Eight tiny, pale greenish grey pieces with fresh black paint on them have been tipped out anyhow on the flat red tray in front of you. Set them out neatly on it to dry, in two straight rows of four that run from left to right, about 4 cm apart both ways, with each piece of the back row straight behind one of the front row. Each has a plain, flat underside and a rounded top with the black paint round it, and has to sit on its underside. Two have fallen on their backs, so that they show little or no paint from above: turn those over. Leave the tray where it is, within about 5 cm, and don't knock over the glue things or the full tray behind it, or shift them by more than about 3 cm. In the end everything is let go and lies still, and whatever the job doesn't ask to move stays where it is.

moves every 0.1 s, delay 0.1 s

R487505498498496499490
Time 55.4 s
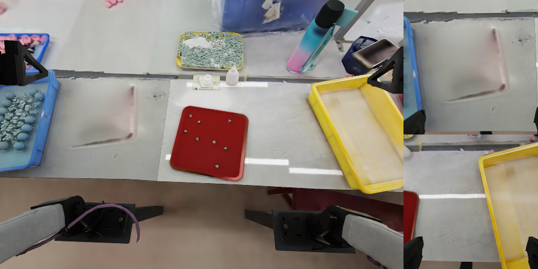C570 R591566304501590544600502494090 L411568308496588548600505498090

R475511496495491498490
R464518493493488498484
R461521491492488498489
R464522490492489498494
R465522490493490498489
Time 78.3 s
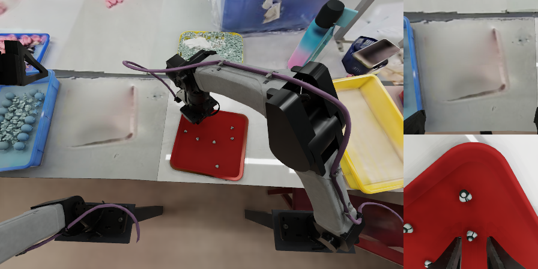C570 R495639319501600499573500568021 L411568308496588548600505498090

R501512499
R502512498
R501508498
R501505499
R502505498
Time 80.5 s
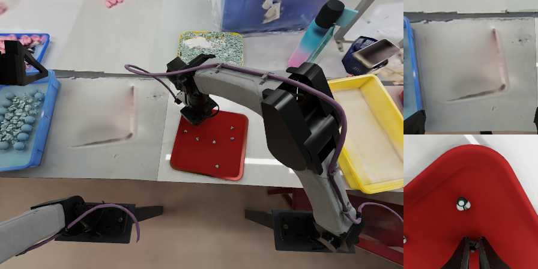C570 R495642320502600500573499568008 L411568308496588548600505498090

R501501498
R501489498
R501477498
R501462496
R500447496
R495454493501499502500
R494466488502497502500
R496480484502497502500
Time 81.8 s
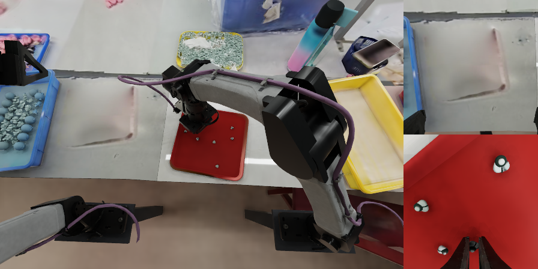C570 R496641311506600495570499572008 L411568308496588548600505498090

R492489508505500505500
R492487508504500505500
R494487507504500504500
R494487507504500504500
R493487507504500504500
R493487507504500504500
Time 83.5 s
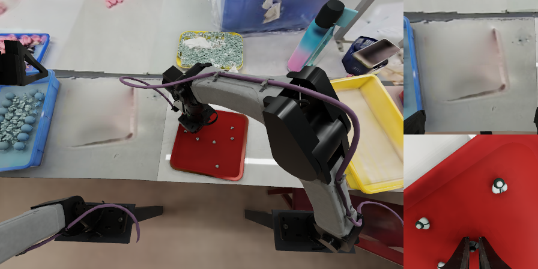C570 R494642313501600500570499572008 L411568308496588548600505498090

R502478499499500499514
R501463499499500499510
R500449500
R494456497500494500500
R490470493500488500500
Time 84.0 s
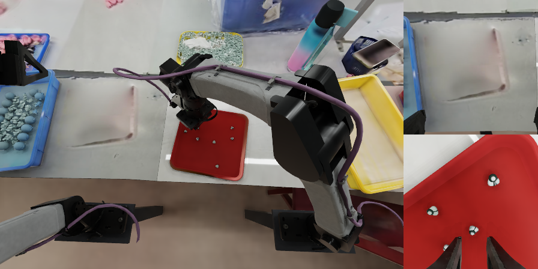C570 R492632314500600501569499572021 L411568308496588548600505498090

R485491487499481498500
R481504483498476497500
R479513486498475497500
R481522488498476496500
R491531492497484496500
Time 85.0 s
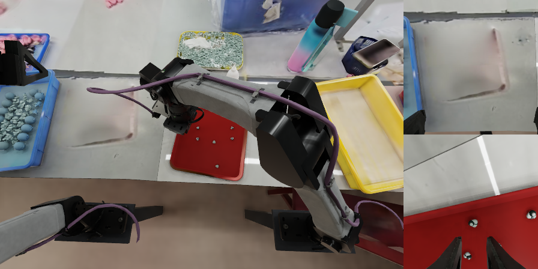C570 R482634309499600502543498590021 L411568308496588548600505498090

R502516498498499497500
R503516498498499497500
R503516497497499497500
R504516497497499497500
R504517497498499497500
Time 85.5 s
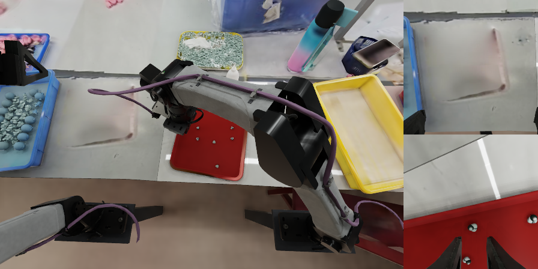C570 R482636309500600501543499590021 L411568308496588548600505498090

R502515498
R500511499
R499510500
R499510500
R499510500
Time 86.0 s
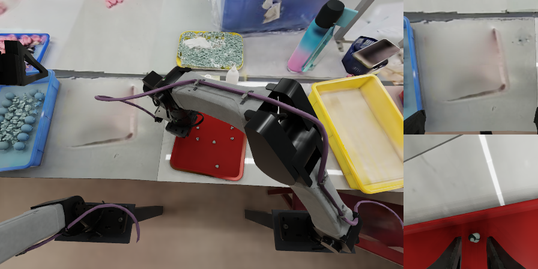C570 R482641308502600500542499591021 L411568308496588548600505498090

R499507500
R499504500
R500504500
R500504500
R500504500
R500504499
R500504499
R500504499
R500504499
R500504499
R500504499
R500504499
R500504499
R500502499
R500500499
R500500499499500500485
R500501499499500500485
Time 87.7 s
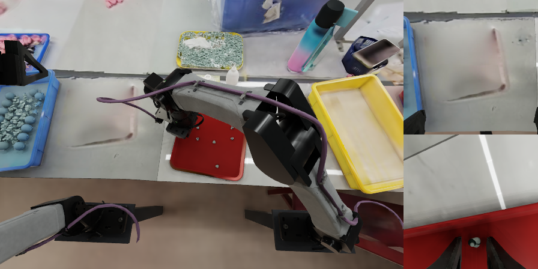C570 R482642308501600500542499591014 L411568308496588548600505498090

R501501499499500499493
hold
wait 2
R501488500
R501476500
R503461501
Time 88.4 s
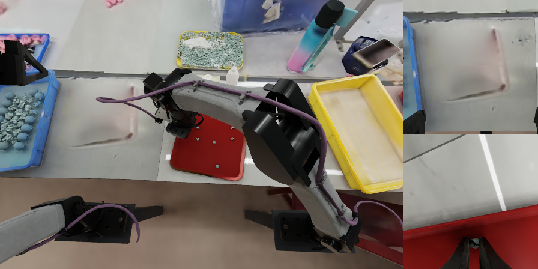C570 R482642308502600500542499591008 L411568308496588548600505498090

R506446501
R517449503501503501500
R529459505501505501500
R541468506502508502500
R544472513503510503500
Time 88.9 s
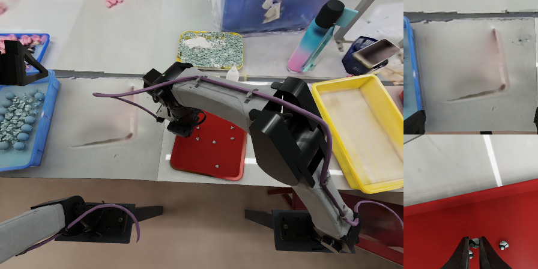C570 R489638306507600495543501590008 L411568308496588548600505498090

R536473517505510506500
R527477519507509507500
R520480517507507507500
R512479515507505507500
R504482515507504507500
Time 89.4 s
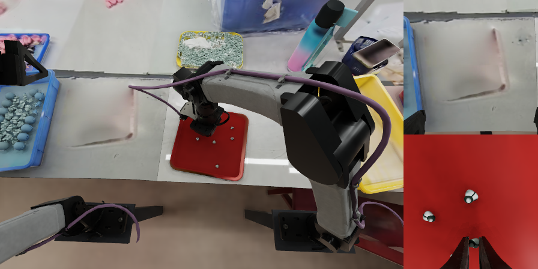C570 R504641308508599493552502585008 L411568308496588548600505498090

R498483514507502507500
R496484512507502506500
R496486512506501506500
R497486511506502505500
R497486511505502505500
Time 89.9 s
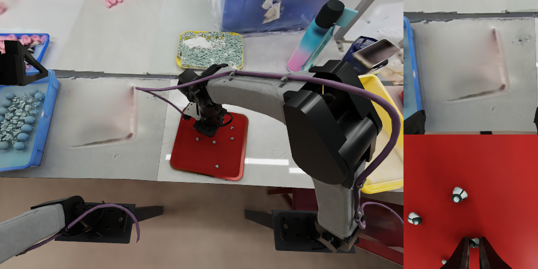C570 R505642309506600495553501585008 L411568308496588548600505498090

R497486511505502504500
R497486511505502504500
R497486511505502504500
R496486511505502505500
R496486510504502505500
R497490509504501504500
R499493505502501502500
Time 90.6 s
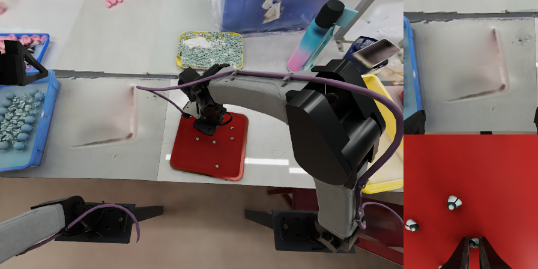C570 R503641312502600499554500584008 L411568308496588548600505498090

R501497500
R501501497
R502501496
R502500496
R503500496
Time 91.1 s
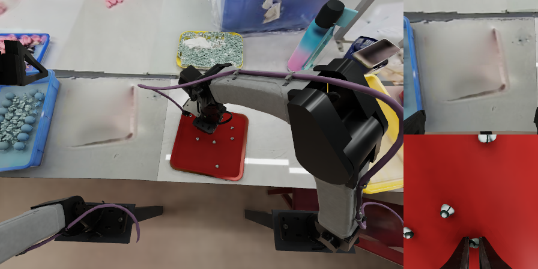C570 R503642312501600500554499584008 L411568308496588548600505498090

R503500495
R503500495
R503500495
R503500496
R502500497
R502500497
R502500497
R502500497
R502500497
R503500497
R502500497
R502500497
R502500497
R503500498
R502500498
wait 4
R500488500500500500514
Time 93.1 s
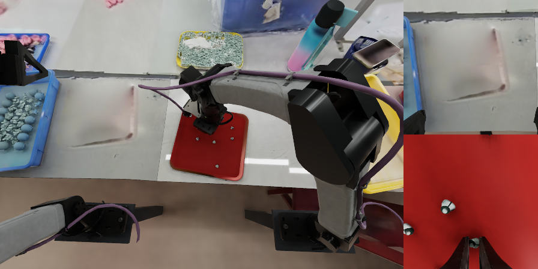C570 R504642312502600499554500584008 L411568308496588548600505498090

R500477500500500500514
R499462502501500501509
R494448507503500503500
R480453518505504505500
R471467524504508504500
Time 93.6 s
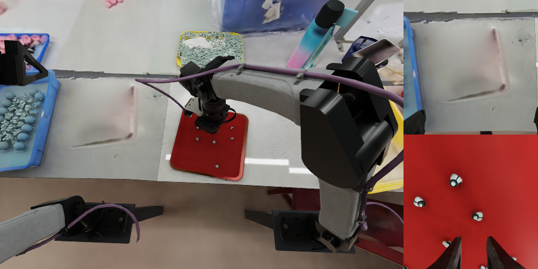C570 R505632311504600497555500584021 L411568308496588548600505498090

R464488527503512503500
R463508527500514500500
R467519520498514498500
R468521517498513498500
R471517515499512500500
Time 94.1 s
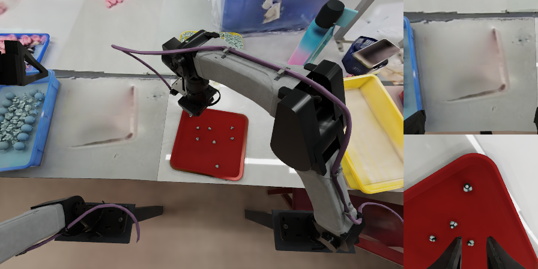C570 R492630322502600499567500574021 L411568308496588548600505498090

R478511511500509500500
R487516505500505500500
R493520500
R493523500
R491522502
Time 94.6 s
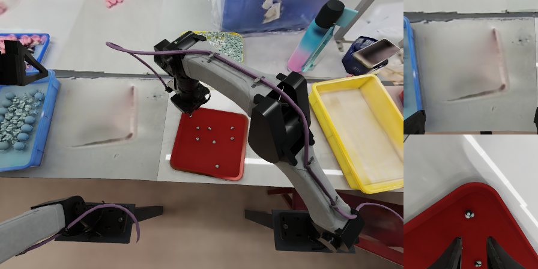C570 R490635324504600497572499569021 L411568308496588548600505498090

R488515505502500503500
R487512506503500503500
R488511505503500503500
R489511505502500503500
R489511504502500503500
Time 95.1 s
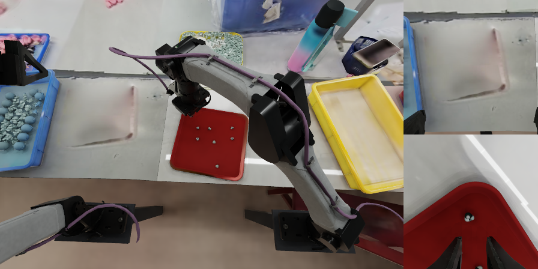C570 R490636324504600497573499569021 L411568308496588548600505498090

R488509505503500503500
R490512504502499502500
R493514502
R497513502
R499511502
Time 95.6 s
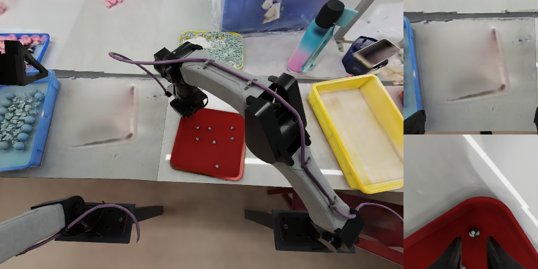C570 R487640325502600499572499569021 L411568308496588548600505498090

R499511502
R500511501
R500509501
R501506501
R501505500
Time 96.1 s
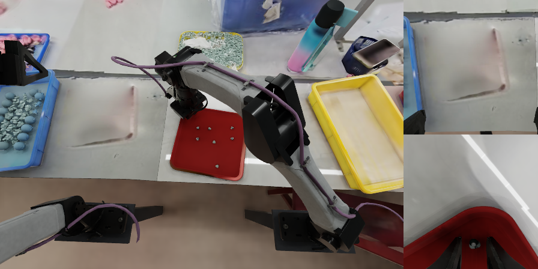C570 R487642325502600499572499569021 L411568308496588548600505498090

R501505500
R501505500
R501505500
R502505500
R502505499
R502504500
R501504500
R502504500
R501504500
R502504500
R502502500
R502500500
R502500500500500499485
R501500500500500499485
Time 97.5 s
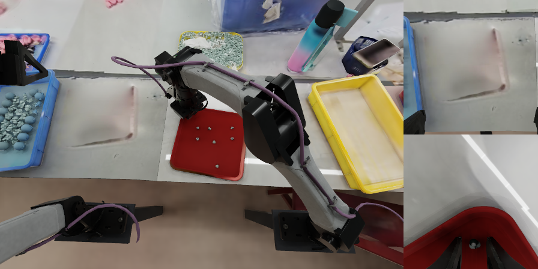C570 R487642325502600499572499569013 L411568308496588548600505498090

R501501500500500500493
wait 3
R502489499
R502477498
R503462498
R505448498
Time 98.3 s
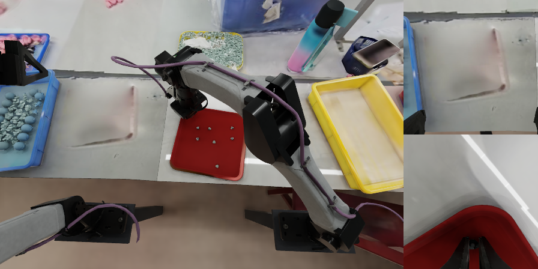C570 R487640325502600499572499569008 L411568308496588548600505498090

R515454494500502500500
R526464488
R537473483500504500500
R537473488503505504500
R528473499507505507500
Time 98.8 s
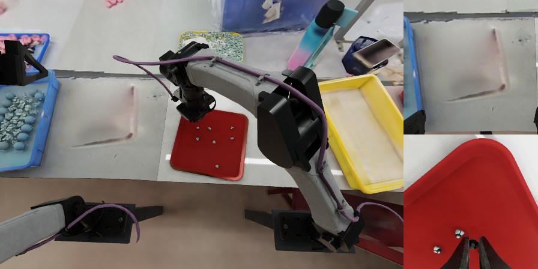C570 R498636316509599492573499568008 L411568308496588548600505498090

R525478503508505508500
R525483502508505507500
R522486501507504506500
R519488502507504506500
R515489505507504506500
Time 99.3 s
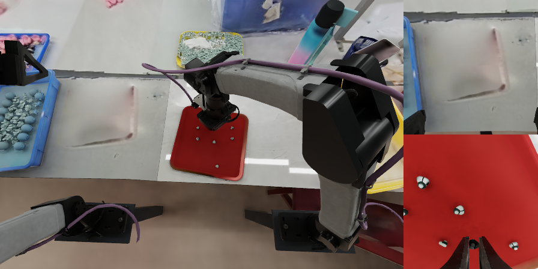C570 R512636311507600493577499564008 L411568308496588548600505498090

R510487506507503506500
R503491510506502505500
R497493513506501505500
R495495512506501505500
R497497510505501504500
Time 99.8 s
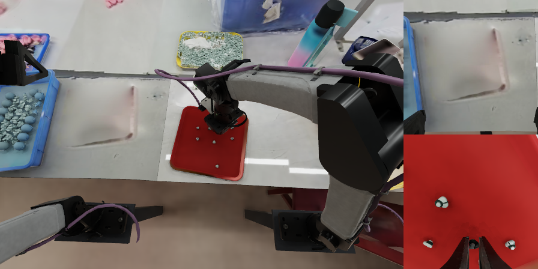C570 R515639310505600496578499562008 L411568308496588548600505498090

R498496508504501503500
R498492509503501503500
R498490508503501503500
R499490507502501502500
R500490507
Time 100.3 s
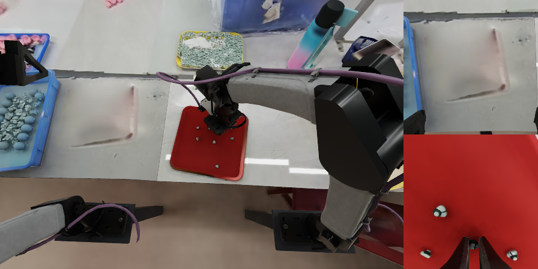C570 R514641311503600498578499562008 L411568308496588548600505498090

R500490506
R500490506
R499493505
R497497504
R497500503
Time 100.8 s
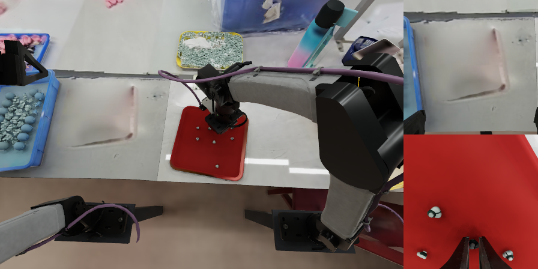C570 R515641311503600498579499561008 L411568308496588548600505498090

R497503503
R497504503
R498504502
R499503501
R499503500
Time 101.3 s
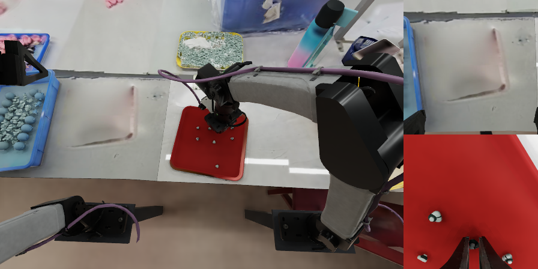C570 R514641312502600499579499561008 L411568308496588548600505498090

R500503500
R500503500
R500503499
R500503499
R501503499
R501503498
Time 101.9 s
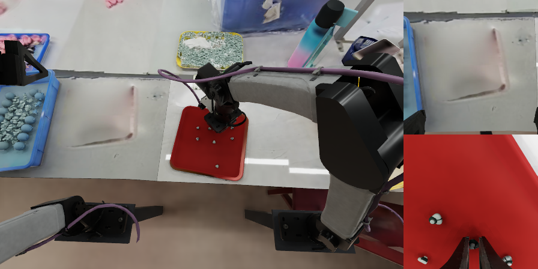C570 R514641313501600500579499561008 L411568308496588548600505498090

R501503498
R501503498
R501502499
R500502499
R500502499
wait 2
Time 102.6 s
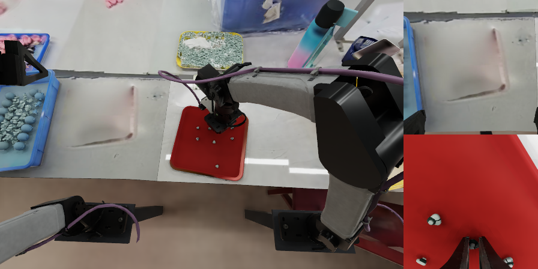C570 R514642312502600499579499561008 L411568308496588548600505498090

hold
R500489499500500500514
R500478499500500500514
R500463499500500500510
R499448501
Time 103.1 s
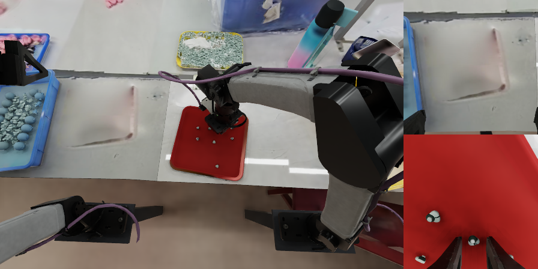C570 R515641311504600497579499561021 L411568308496588548600505498090

R496450500500505500500
R495459495497510498500
R496472488493516495505
R498482483489520493505
R497491479486522492505
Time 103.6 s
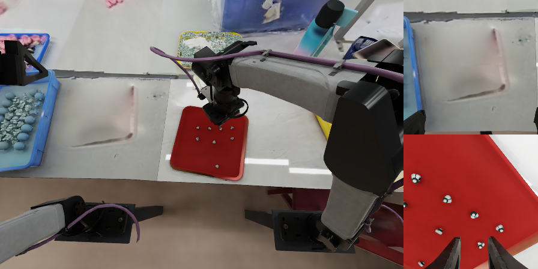C570 R514629313504600495584500554025 L411568308496588548600505498090

R497496477484523491500
R497497476484524492500
R496496477484524493500
R495497476484524494500
R494498477484524494500
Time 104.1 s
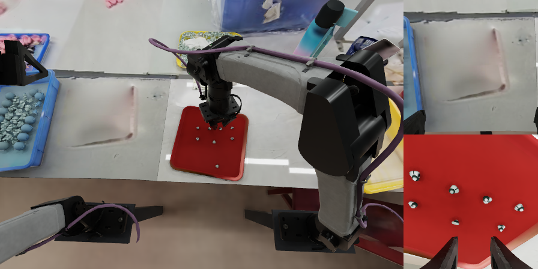C570 R512630307507597475596500528028 L411568308496588548600505498090

R495500478484524495500
R495500479483524496500
R495501481484523497500
R495502483486521498500
R497507489490515498500
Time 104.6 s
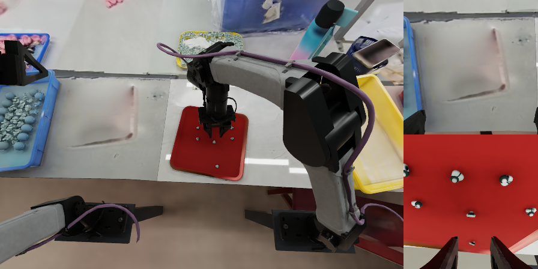C570 R511635301501590457600500503028 L411568308496588548600505498090

R499511492493510498500
R501514493495506498500
R502510495497504498500
R501504498498503499500
hold
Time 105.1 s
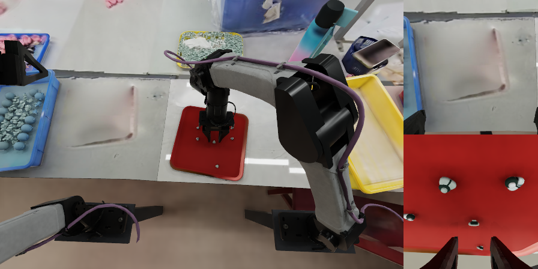C570 R510639299499588453600499496028 L411568308496588548600505498090

R501499499
R501499498
R501499498
R502503498
R502506499
R502509498
